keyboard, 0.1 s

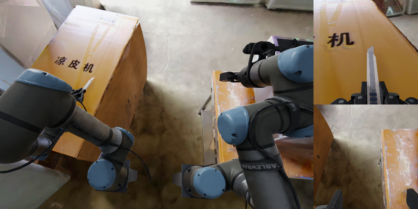R 315 531 346, 5 88 46, 100 -1 -8, 88. L -453 884 487, 36 50 79, 91 0 -41, 20. Camera 1052, 1 91 41, 100 -2 0

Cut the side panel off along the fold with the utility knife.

L> d5 r16 w9 e1 j2 x20
